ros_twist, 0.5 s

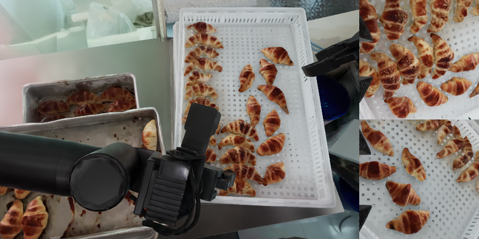R 496 -331 358, 23 40 -89, 61 -77 -19, 63. L 260 -59 321, 20 -42 -88, -46 -83 30, 45. Camera 165 36 921, 36 -3 -93, -10 -100 0

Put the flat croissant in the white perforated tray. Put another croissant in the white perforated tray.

right_twist: {linear: {x: 0.000, y: 0.000, z: 0.000}, angular: {x: 0.00, y: 0.00, z: 0.00}}
right_gripper: {position: 0.064}
left_twist: {linear: {x: 0.008, y: 0.255, z: 0.005}, angular: {x: -0.07, y: 0.13, z: 0.59}}
left_gripper: {position: 0.044}
